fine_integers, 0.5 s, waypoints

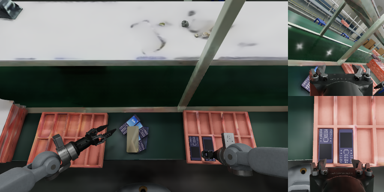R 299 -336 109, 19 -1 -98, -4 -100 0, 70. L 407 156 223, 60 -75 -28, -48 -62 63, 76. Camera 155 3 1024, 47 -1 -88, -1 -100 1
29870,-33567,10939,31205,-623,2947,7046,40672,15615,22320,19862,-1821,10352,7550

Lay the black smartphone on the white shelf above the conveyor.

29866,-33569,10938,31201,-625,2958,7064,38311,9879,23218,19414,-1433,10221,7626
